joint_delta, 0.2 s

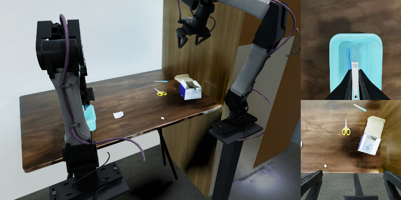R joints 16 76 92 -80 8 14, 276 -254 316, 46 -1 -89, 0 -100 1, 90. L joints -14 94 56 -29 -1 -4, 353 229 85, 38 -7 -92, -16 -99 1, 9. Camera -462 357 549, 76 -43 -48, -49 -87 0

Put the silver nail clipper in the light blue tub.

L500541478554503502495
